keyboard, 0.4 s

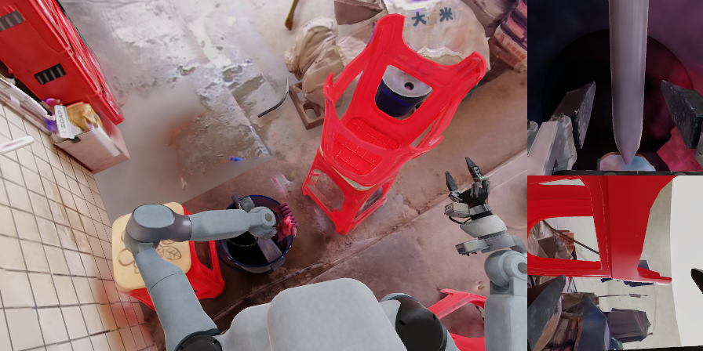R 545 814 351, -22 0 98, -2 -100 -1, 101. L -55 1273 297, -15 96 23, 83 0 57, 54. Camera 1637, 0 93 36, 100 0 0

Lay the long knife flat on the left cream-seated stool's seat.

L> a1 w1 x54
